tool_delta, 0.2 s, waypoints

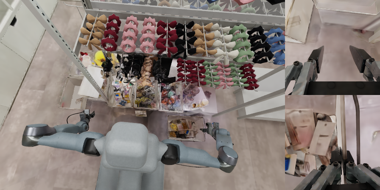R 629 1391 128, -17 96 22, 98 19 -6, 3. L -505 1343 302, -6 78 62, 100 1 8, 51. Camera 1412, 2 94 34, 100 -2 0

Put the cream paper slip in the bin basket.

R500500500500500500497 L474564506497499502499
